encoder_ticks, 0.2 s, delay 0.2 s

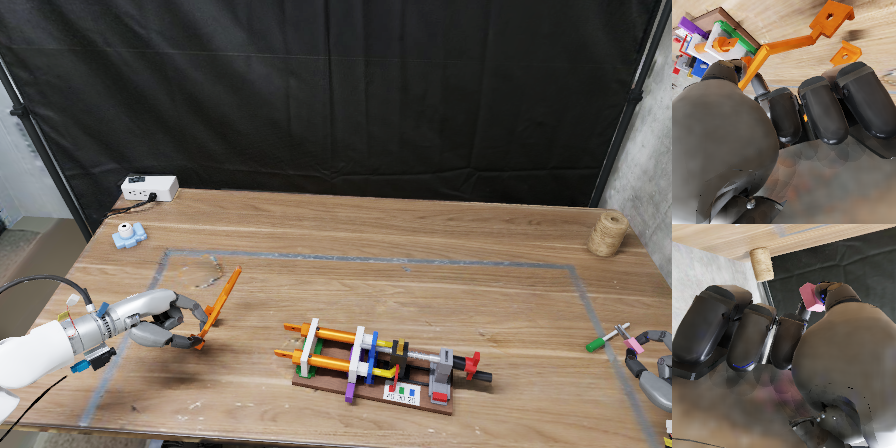R joints -104 -39 19 -104 -16 14 -39, 416 -465 151, 79 16 -59, -50 72 -47, 10, tips -66 -153 227, -66 -171 228, -31 -138 134, -12 -143 127, 7 -146 125. L joints 72 57 -4 -79 -7 -49 -28, 417 303 131, -11 -70 -71, 99 -12 -4, 8, tips -47 161 216, -48 179 217, -18 147 127, 0 152 117, 17 159 112. Camera -65 50 836, 75 2 -66, 4 -100 1
860,1605,2265,867,1869,2205,1601,10,-66,-153,227,-66,-171,228,-31,-138,134,-12,-143,127,7,-146,125,2868,2697,1998,1149,1964,1492,1731,8,-47,161,216,-48,179,217,-18,147,127,0,152,117,17,159,112

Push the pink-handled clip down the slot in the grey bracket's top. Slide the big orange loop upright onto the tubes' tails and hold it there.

904,1494,2250,973,1749,2378,1552,0,-66,-153,227,-66,-171,228,-31,-138,134,-12,-143,127,7,-146,125,2829,2600,2085,1193,1783,1438,1654,0,-47,161,216,-48,179,217,-18,147,127,0,153,117,17,159,112
